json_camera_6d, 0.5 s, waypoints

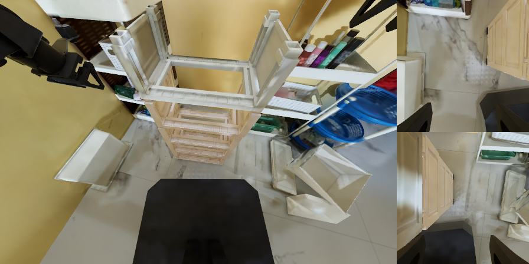R 307 -191 189, 2 15 99, 99 14 -4, 60. L -341 -150 354, 4 18 98, 99 12 -6, 59. Base. Camera 937, 0 -50 -87
{"right": {"position": [0.307, -0.191, 0.189], "rotation": [0.144, -0.979, 0.142, 0.989, 0.140, -0.041], "gripper": 0.060}, "left": {"position": [-0.341, -0.150, 0.354], "rotation": [0.128, -0.977, 0.173, 0.991, 0.119, -0.061], "gripper": 0.059}, "base": [0.000, 0.000, 0.000]}

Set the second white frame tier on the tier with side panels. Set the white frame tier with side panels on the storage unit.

{"right": {"position": [0.309, -0.188, 0.190], "rotation": [0.148, -0.978, 0.145, 0.989, 0.143, -0.042], "gripper": 0.060}, "left": {"position": [-0.341, -0.150, 0.354], "rotation": [0.128, -0.977, 0.172, 0.991, 0.120, -0.060], "gripper": 0.060}, "base": [0.000, 0.000, 0.000]}
